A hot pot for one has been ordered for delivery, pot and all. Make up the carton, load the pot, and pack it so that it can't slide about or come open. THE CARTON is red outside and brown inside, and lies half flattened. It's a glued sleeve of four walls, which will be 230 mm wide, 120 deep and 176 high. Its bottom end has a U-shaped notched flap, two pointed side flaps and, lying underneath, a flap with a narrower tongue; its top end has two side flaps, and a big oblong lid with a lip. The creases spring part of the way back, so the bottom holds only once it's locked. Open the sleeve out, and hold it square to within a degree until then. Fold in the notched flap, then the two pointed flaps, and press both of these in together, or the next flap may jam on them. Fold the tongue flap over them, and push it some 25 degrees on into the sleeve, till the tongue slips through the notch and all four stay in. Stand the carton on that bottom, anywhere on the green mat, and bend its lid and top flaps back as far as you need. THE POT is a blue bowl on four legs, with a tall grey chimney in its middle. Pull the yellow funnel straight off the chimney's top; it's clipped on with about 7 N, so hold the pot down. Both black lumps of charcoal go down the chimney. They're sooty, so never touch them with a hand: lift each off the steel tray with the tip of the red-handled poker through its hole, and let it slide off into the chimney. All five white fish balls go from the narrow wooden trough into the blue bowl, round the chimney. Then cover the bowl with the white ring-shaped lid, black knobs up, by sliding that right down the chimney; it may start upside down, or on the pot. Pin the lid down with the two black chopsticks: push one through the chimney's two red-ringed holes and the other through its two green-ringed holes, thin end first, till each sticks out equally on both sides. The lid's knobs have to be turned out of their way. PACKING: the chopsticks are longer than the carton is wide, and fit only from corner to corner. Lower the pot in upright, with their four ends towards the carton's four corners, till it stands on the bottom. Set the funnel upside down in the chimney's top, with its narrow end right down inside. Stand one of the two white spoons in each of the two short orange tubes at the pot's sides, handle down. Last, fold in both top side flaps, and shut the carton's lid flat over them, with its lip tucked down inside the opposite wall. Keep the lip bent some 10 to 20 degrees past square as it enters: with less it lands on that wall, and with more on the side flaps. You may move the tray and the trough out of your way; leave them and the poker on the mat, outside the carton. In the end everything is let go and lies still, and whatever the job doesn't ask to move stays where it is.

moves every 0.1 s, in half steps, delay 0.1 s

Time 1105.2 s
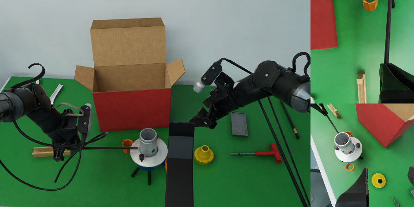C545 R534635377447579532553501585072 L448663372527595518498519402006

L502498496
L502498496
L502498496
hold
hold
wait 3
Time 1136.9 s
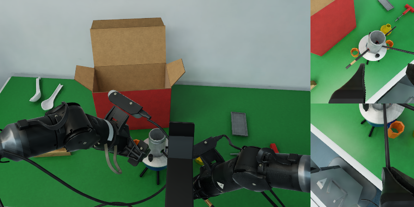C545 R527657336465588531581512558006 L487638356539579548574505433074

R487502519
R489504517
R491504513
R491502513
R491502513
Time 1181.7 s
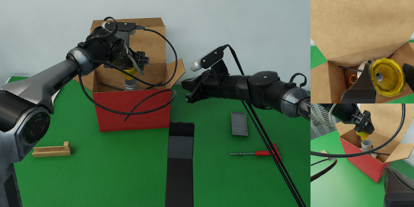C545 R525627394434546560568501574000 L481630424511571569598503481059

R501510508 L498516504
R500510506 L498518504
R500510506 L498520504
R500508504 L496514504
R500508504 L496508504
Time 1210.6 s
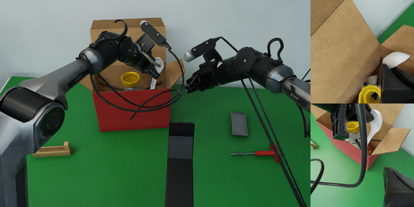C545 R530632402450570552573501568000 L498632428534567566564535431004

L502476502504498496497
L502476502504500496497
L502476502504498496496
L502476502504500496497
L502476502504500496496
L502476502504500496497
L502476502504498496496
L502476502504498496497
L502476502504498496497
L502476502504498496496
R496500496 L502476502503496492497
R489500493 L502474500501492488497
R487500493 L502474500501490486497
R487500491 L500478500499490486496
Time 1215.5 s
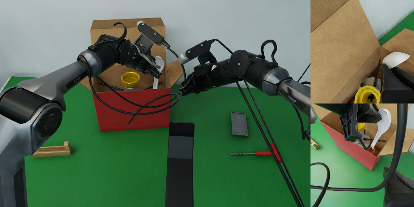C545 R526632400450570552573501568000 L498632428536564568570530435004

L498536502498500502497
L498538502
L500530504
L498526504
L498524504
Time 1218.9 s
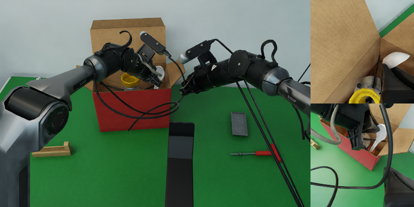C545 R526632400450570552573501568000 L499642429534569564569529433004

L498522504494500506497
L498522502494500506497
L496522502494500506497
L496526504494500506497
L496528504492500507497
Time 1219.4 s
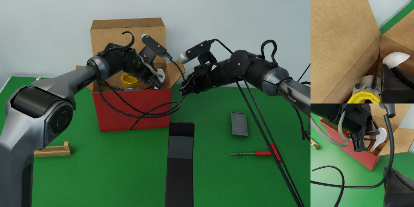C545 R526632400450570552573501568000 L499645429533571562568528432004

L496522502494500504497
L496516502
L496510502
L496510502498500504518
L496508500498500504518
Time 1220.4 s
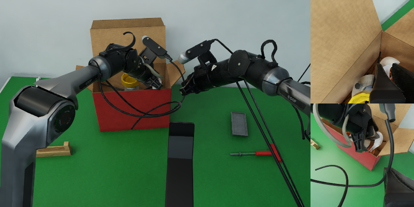C545 R526632400450570552573501568000 L499647429531573560568527432021

L498510500
L498510500
L498510500
L496510500
L496510500
L498508500
L498508500
L498508500
L498508500
L498508500
L498506500
L498506500
L498506500
L498506500
L498506500
L498506500
L498504500
L500504500
L500504500
L500504500
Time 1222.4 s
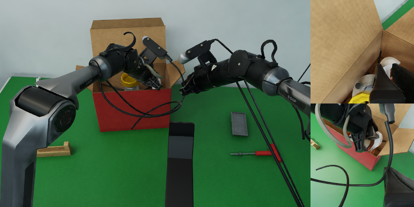C545 R526632400450570552573501568000 L498647429531574560567528431021

L500504500
L500504498
hold
L500504498
hold
L500504498
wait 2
L495482492
L491460485
L486440479
L486422477
L475420488501490488500
L464426497501482480500
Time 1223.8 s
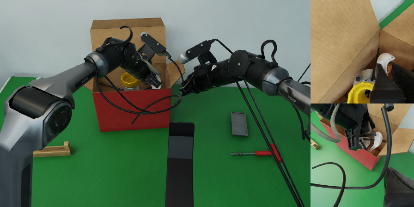C545 R526632400450570552573501568000 L496641426530575559568527431021

L452438505498472472500
L444450508494468468500
L446458508491466465500
L446458508491464465500
L449458510493464462500
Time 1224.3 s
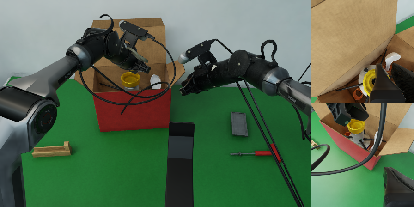C545 R526632400450570552573501568000 L485633428529573562585510448021

L449456512495464462500
L449458512495466462500
L451458512495466462500
L449460514497464462500
L451462514497464462500
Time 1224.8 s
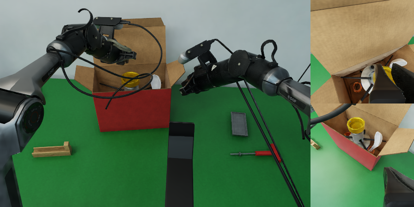C545 R526632400450570552573501568000 L475629430529571565594490469021

L449464512497464460500
L449464512497466460500
L449466512497466460500
L451468512497466462500
L451470512495466462505
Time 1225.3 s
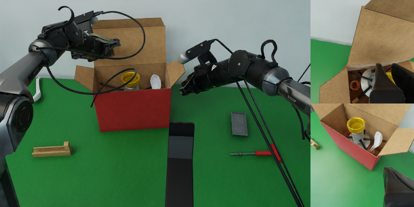C545 R526632400450570552573501568000 L463626432528567568593464497021

L451472512495466462505
L451474512497466462500
L451476510497466462500
L451478510497466462500
L449480510497466462500
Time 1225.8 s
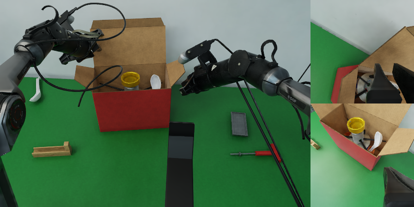C545 R526632400450570552573501568000 L452626434527565571580444522025

L451482510497466462500
L451484510497466462500
L450486508497466462500
L450488508497466462500
L450490508495466462500
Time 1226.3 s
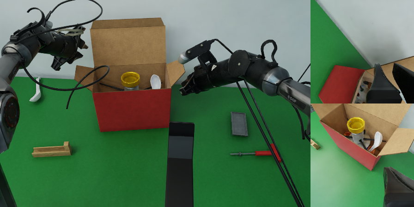C545 R526632400450570552573501568000 L442627435525564573556429543025

L452492507495466462500
L452498507495466462500
L452504507495466462500
L453510509495466462500
L453514509493466462500
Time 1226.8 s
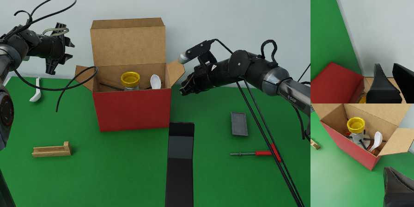C545 R526632400450570552573501568000 L433629435522562575526422557025

L453518509493466462500
L452520507493468462500
L452522507493468462500
L452524507493466462500
L454528507491466463500
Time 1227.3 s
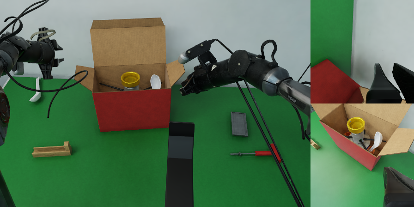C545 R526632400450570552573501568000 L426633436520562576496424564025

L454530505491466463500
L454532505491466465505
L454532505493466464505
L456534505493466464500
L456536505493466462500
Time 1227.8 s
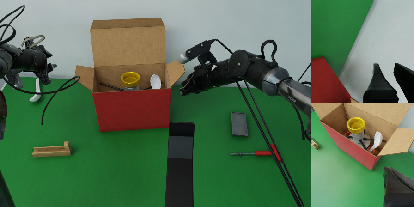C545 R526632400450570552573501568000 L417641437518564575460435564030

L456538503491466463500
L456540503491464463500
L456540503491464465500
L456542503491464465500
L458544503493466464500
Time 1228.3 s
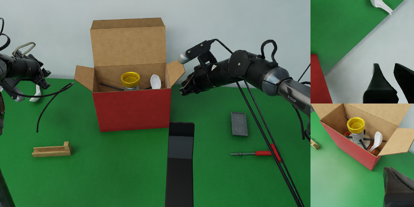C545 R526632400450570552573501568000 L410649437516565574434451557030

L456546503493464464500
L458548503493464464500
L458550503491464465500
L458552501491464465500
L458552501491464465500
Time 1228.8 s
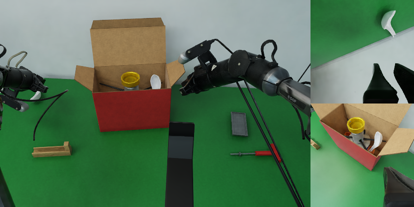C545 R526632400450570552573501568000 L403661437513568572411476539030

L460546505494464468500
L464538507496468472500
L469528508498472476500
L476510508501482486500
L480504507503486488500
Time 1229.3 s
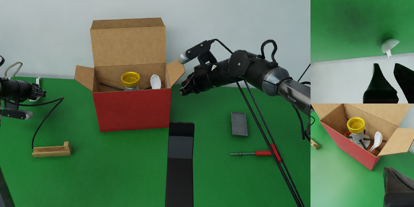C545 R526632400450570552573501568000 L397671437512570570402495521030

L483502509503486490500
L483504509503486490500
L483506509501488492500
L480506507501488492500
L480504507501488492500
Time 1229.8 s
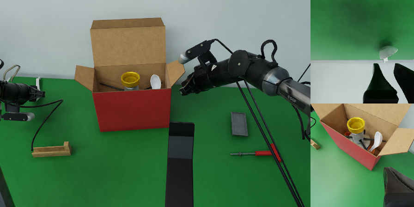C545 R526632400450570552573501568000 L396674437511570570401501514030

L482504507501488492500
L486500507504490494500
L488494507504494496500
L490490507
L492490505
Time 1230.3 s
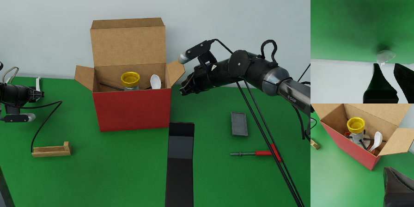C545 R526632400450570552573501568000 L394675437510570570401505510030

L494490506
L494490506
L494490506
L494490504
L494492504
L494492504
L494492504
L494492504
L494492504
L496492504
L498494504
L498494504
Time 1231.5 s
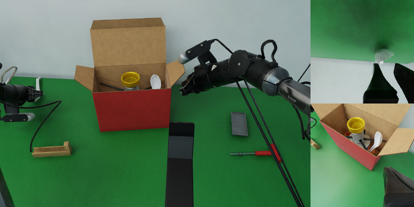C545 R526632400450570552573501568000 L393675438510569571401505509030

L498496502
hold
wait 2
L501512514502500494507
L500522526501500488507
L500522524501500488500
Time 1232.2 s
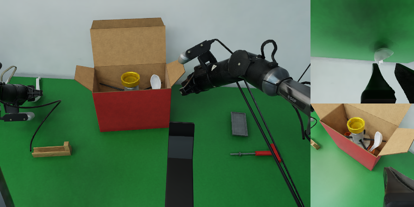C545 R526632400450570552573501568000 L392676440510569572401506508036

L505520518499500490500
L507514516499500492500
L509514519
L509514517
L511512511
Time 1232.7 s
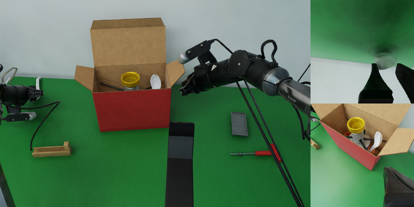C545 R526632400450570552573501568000 L391680444512568572401510507036

L513508507
L512502505
L516500503500502498495
L520498501500502498495
L524498500500502498488
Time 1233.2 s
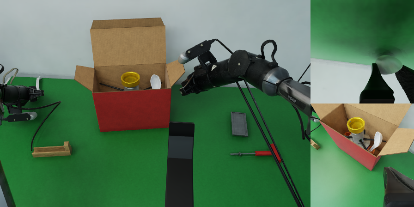C545 R526632400450570552573501568000 L391681444512568572401511507033

L526500500500502498491
L524498498500502500472
L524494498500502500476
L518494499500502500490
L516500497498502500494
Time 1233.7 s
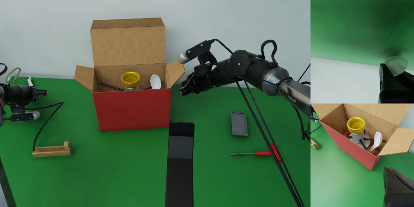C545 R526632400450570552573501568000 L395681444513568572401512507006

L512496497500502500494
L510496497500502500494
L510496497
L510496497
L508496497
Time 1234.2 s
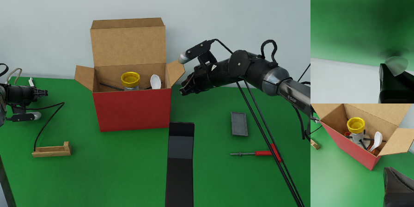C545 R526632400450570552573501568000 L395681444514568572401512508006

L508496497
L508496497
L508496497
L508496497
L508496499
L506496500
L504496500
L502496500
L502496502
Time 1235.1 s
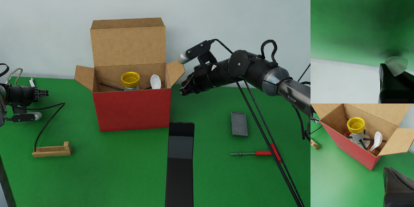C545 R526632400450570552573501568000 L396681444514568572401512508006

L502496502
L502496502
L502496502
L502496502
L502496502
L502496502
L502496500
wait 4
R479488510 L497474492
R457476521498500500500 L497452482
R442466530 L496434474500500502494
R434472531494502500500 L500430470500502504494
R436478531494506498500 L508430467501512512494
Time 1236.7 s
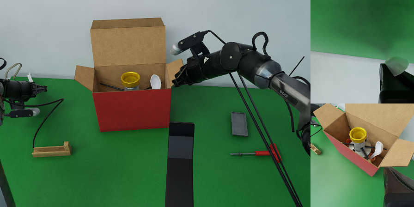C545 R519626405450568553573501568000 L397671442513567573401510509006

R438480533494508498500 L514428467501520520494
R459490521496508498500 L512452477501518516494
R459488521498508498500 L515452479504522522494
R454484525498512500500 L520448476506526528494
R461490521498508500500 L524436474507530536494
